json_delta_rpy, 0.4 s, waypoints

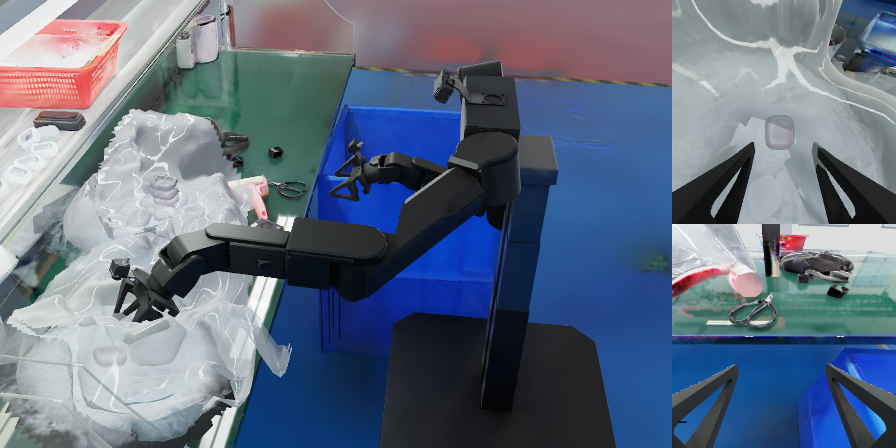R 368 -227 4, 92 0 -39, 1 -100 1, 99. L 624 602 184, 61 48 -63, 62 -78 1, 65. Camera 103 1563 1107, 12 -82 -56, -99 -15 0

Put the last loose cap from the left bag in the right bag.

{"right": {"position": {"x": -0.1, "y": 0.0, "z": -0.1}}, "left": {"position": {"x": 21.0, "y": 21.8, "z": -41.6}, "rotation": {"roll": -1.3, "pitch": 0.5, "yaw": 1.3}, "grip": 0.66}}
